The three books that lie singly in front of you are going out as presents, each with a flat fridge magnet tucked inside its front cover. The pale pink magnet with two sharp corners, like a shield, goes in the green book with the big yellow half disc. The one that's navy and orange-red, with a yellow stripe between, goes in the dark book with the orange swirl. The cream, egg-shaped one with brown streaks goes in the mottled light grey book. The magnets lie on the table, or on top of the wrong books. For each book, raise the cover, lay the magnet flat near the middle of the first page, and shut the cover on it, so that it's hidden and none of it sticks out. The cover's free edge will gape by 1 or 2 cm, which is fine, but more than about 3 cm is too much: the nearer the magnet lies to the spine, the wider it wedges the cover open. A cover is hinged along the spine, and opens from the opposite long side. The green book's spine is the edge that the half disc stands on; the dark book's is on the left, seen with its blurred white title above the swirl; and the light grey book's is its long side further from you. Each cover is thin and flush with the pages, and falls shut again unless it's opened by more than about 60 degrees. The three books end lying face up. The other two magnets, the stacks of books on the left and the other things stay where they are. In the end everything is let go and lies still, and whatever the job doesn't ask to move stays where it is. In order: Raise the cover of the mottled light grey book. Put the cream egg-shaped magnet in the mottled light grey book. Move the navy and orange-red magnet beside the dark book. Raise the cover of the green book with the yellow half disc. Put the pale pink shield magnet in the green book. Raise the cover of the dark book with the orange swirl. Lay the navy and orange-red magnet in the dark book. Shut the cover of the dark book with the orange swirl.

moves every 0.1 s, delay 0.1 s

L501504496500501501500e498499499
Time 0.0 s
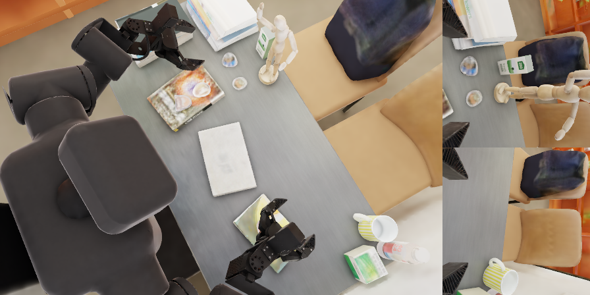C577 R556715252565559548560499420108e465698166 L488714379578558523526504404108e387703313

L504516486501503504500e492496497
L507531471502506507500e484492494
L508545453502509509500e476488490
L505554435501510510500e471484488
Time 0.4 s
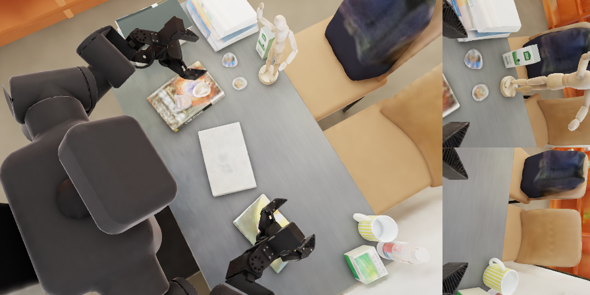C577 R556715252565559548560499420108e465698166 L490722372575562522521508403108e383701312

L499558418499512510500e467479486
L492556404497513509500e466476486
L483550397496512508500e466473486
L476541394494511506500e468471487
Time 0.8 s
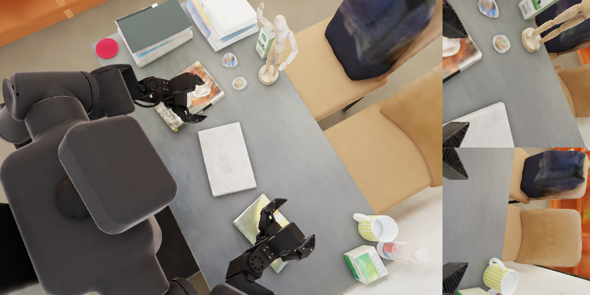C577 R556715252565559548560499420108e465698166 L490744340569571512505511401108e371693306

L472529399492509505500e471471489
L470519412492506505500e477474491
L475510432494504503500e483479494
L484504458496503502500e489486497
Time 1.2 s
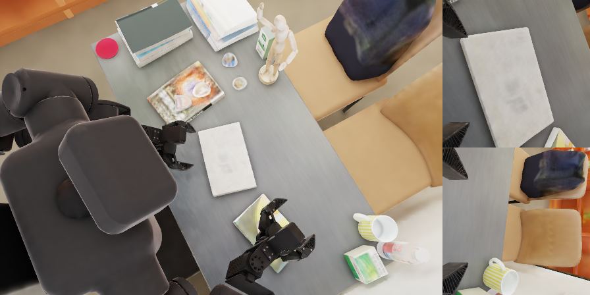C577 R556715252565559548560499420108e465698166 L480754303566575499495503400108e360683302

L492502482e496494499
L497500496
L499500500
hold
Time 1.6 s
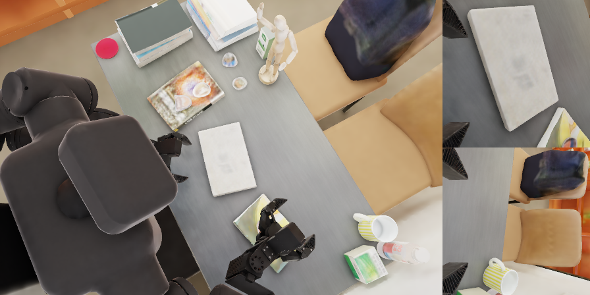C577 R556715252565559548560499420108e465698166 L477754296564576495493500400108e358680301

hold
hold
L506511503500500500476
L513523506500500500476
L512521506500500500480
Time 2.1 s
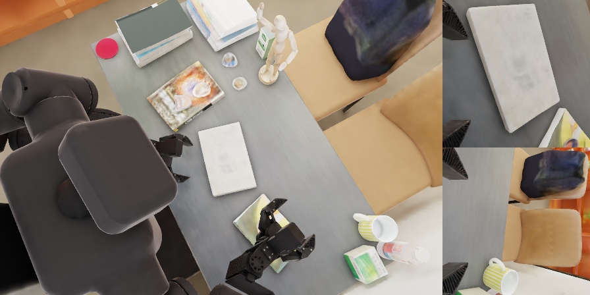C577 R556715252565559548560499420108e465698166 L478757296564576495493500400099e359682302

L508514504500500499491
L506507502
L504505501
L506502501
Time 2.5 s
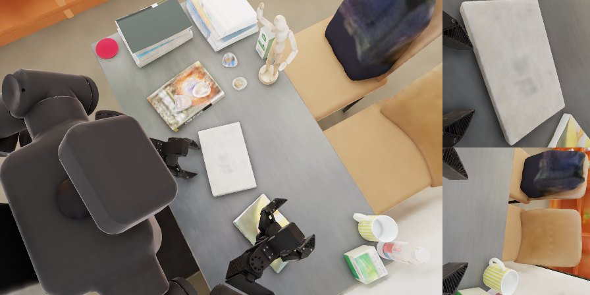C577 R556715252565559548560499420108e465698166 L482762298565576495492500400084e363686302

L505501500
L505499500
L504498500
L504498500
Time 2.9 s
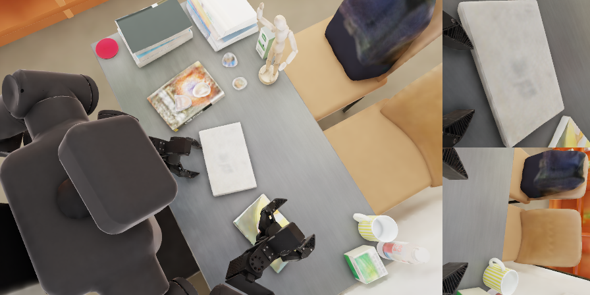C577 R556715252565559548560499420108e465698166 L483763298565576495492500400084e364687302

L505497500
L505496500e504505505
L505496500e504504506
L505496501
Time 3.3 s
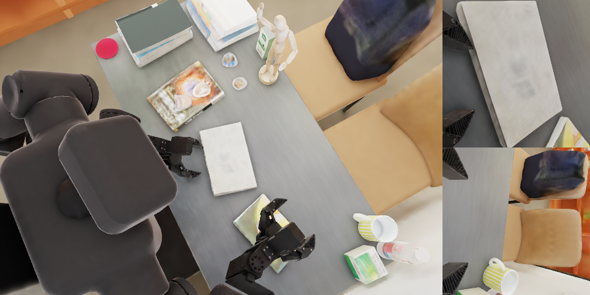C577 R556715252565559548560499420108e465698166 L484762298565576495493500400084e365688303

L505496500
L505494500
L504492500
L504489500
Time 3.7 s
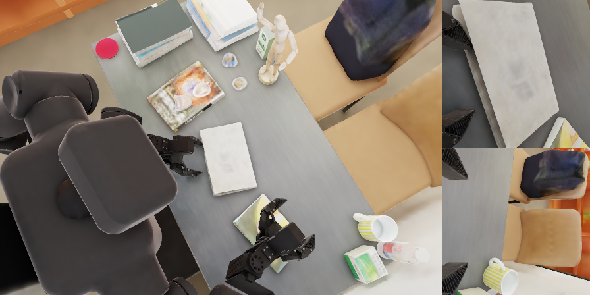C577 R556715252565559548560499420108e465698166 L485761299565576495493500400084e366689304

L505487500
L507482500
L509478500
L517468503499503497500
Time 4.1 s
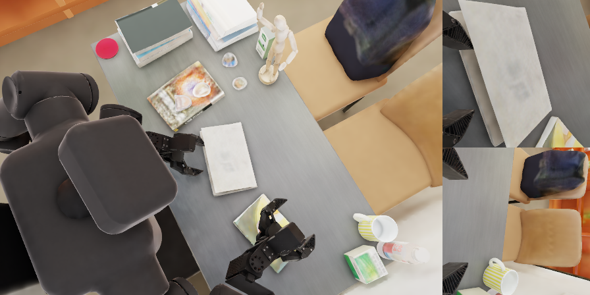C577 R556715252565559548560499420108e465698166 L487755299564577495492500400084e368691305

L523461505499507496500
L523463508500512492500
L520468508499515489500
L516477512499516491500
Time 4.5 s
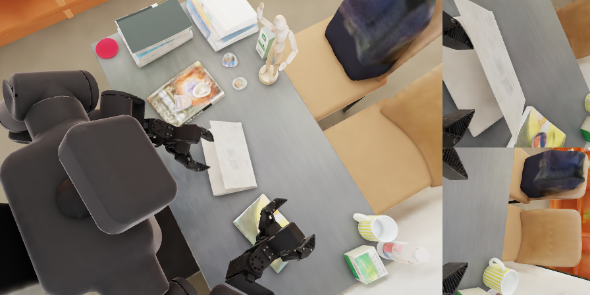C577 R556715252565559548560499420108e465698166 L494741300569571484479498402084e373695313

L519479514499516491500
L523484517498515491500
L524487517498515492500
L526491519498515492500
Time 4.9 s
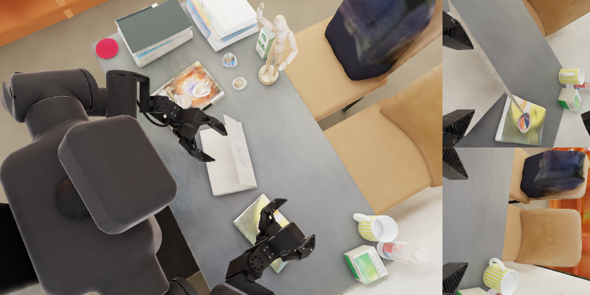C577 R556715252565559548560499420108e465698166 L501733302571561465458498409084e374693326

L527493518496516491500
L503489511498508495500
L479483503
L467478491
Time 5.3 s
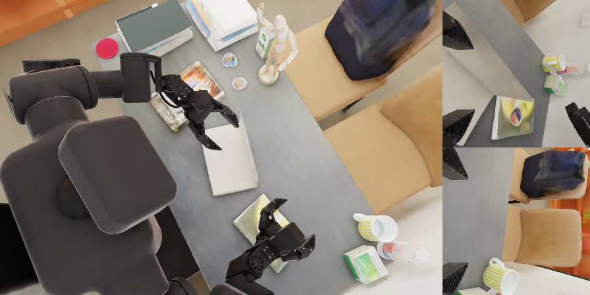C577 R556715252565559548560499420108e465698166 L507728307569552450441500419084e379692335

L466480492
L479489496
L492497499
hold
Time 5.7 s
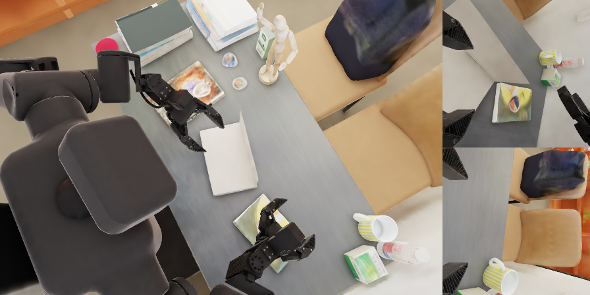C577 R556715252565559548560499420108e465698166 L497721305569552450441500419084e369686332

hold
hold
L503508518502496502500e502504497
L508529567505483505500e504512484
L502551620506468508500e507520469
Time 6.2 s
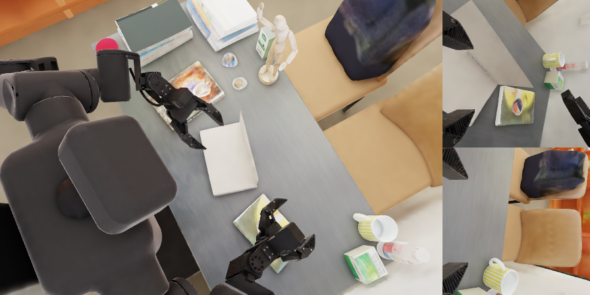C577 R556715252565559548560499420108e465698166 L497724312570555455446501416084e369687330

L479564641504460512500e510522461
L459562623501462513500e512520464
L463543576499474509500e510513475
L482518530499489503500e505506489
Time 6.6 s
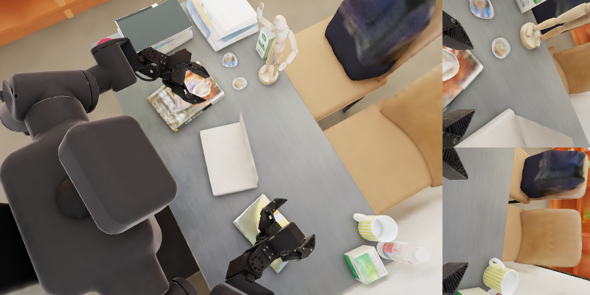C577 R556715252565559548560499420108e465698166 L488748360573568494492501400084e373694318

L497503506
hold
hold
hold
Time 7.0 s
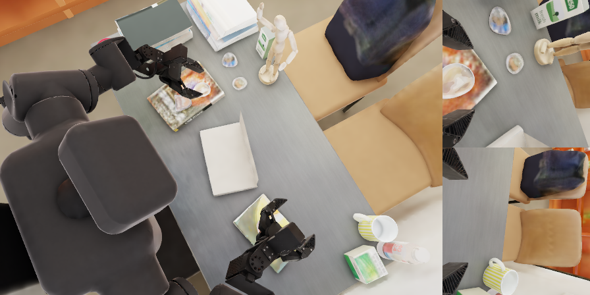C577 R556715252565559548560499420108e465698166 L485750365573569498497500400084e374695315

L499512500500500500491
L498523500500500500491
L498522498499500501491
L499515498499500501495
L501508500
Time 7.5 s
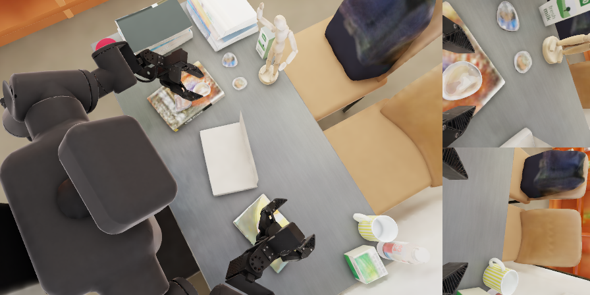C577 R556715252565559548560499420108e465698166 L485757364572569498497500400075e374696314

L501506500
L501502500500500500465
L501501500500500500465e498498503
L501500500500500500473
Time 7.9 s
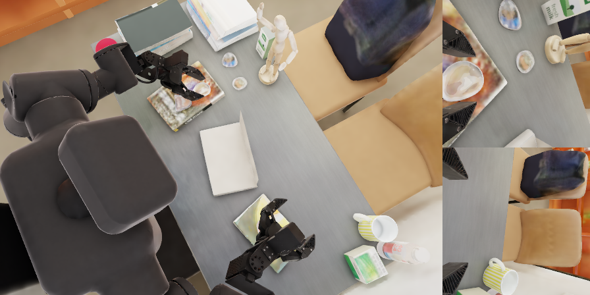C577 R556715252565559548560499420108e465698166 L485758365572569498497500400057e374696315

L499502499500500500489
L498503499
L498503499
L498503499
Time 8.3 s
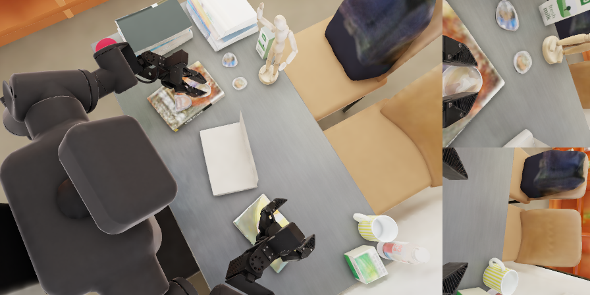C577 R556715252565559548560499420108e465698166 L486758365573568498497500400039e374696315

L498503499
L498496499
L498490499
L500470500
L503450501
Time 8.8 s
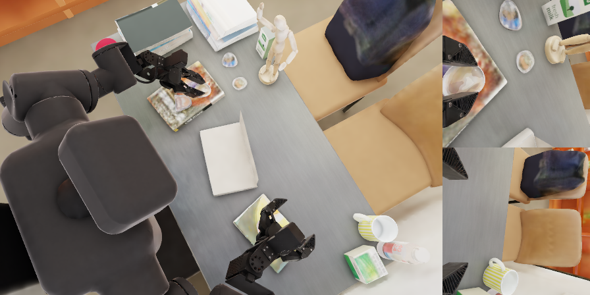C577 R556715252565559548560499420108e465698166 L484758364572570498498499400039e374695315

L505462503
L504484502
L502496500
L502495500
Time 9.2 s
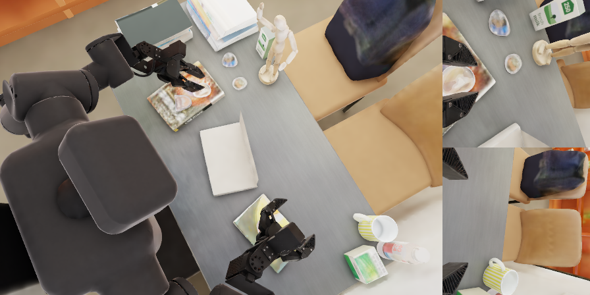C577 R556715252565559548560499420108e465698166 L484746364572569498498499400039e373694316

L502495500
L503495500
L502497500
L501498501
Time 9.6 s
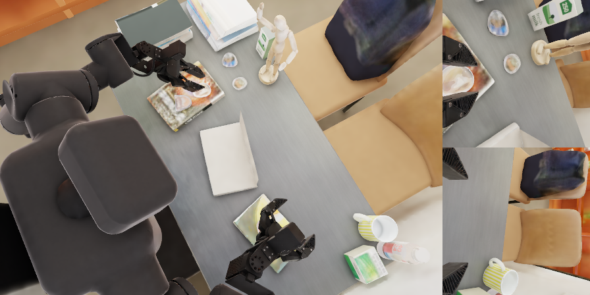C577 R556715252565559548560499420108e465698166 L485746364572569498498499400039e372694316

L501498501
hold
hold
hold
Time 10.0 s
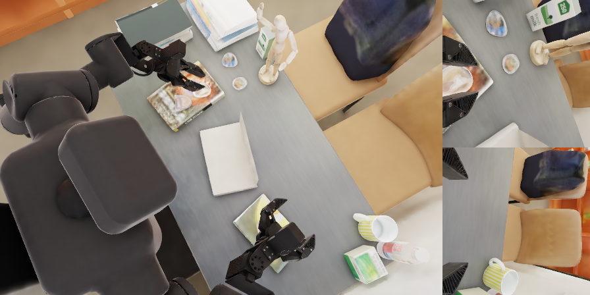C577 R556715252565559548560499420108e465698166 L485745364573569498497500400039e372694316

hold
L500512499500500500540
L500524498500500500540
L499531498499499501527
L499530498499499501509
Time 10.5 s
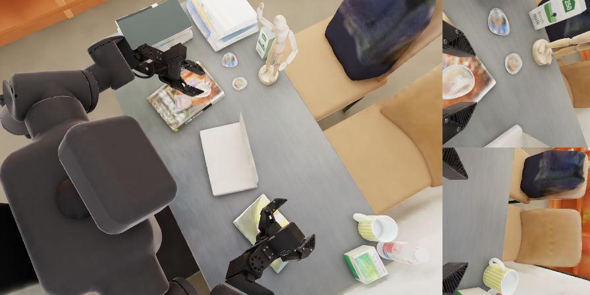C577 R556715252565559548560499420108e465698166 L485750365573569498497500400070e373694316

L500522498
L499516498
L500510499
L500507499
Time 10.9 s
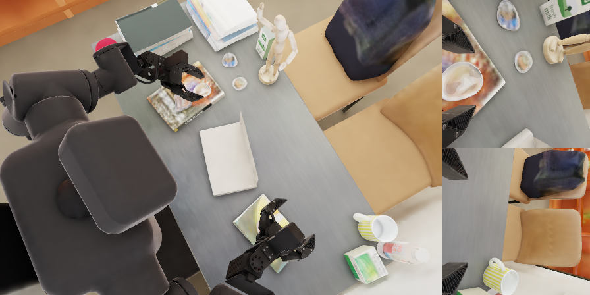C577 R556715252565559548560499420108e465698166 L485758364572569498498500400075e374695315

L500504499500500500463
L500502499500500500463e498498503
L500502499500500500472e498498503
L499502499500500500483
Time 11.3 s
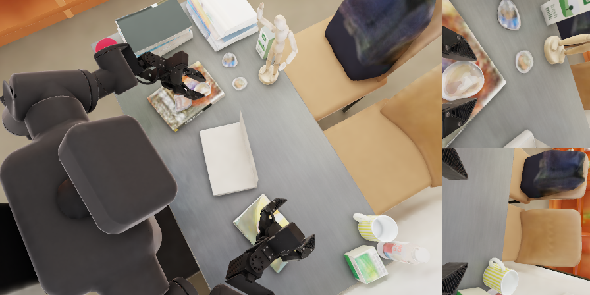C577 R556715252565559548560499420108e465698166 L485759364573569498498500400056e374695315

L499503499500500500483
L499502499499500501483
L498496499
L499490499
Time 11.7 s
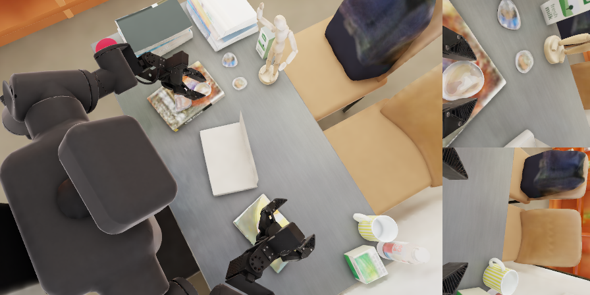C577 R556715252565559548560499420108e465698166 L485759364573569498498500400056e374695316

L500469501
L501451502
L503465503
L502487502
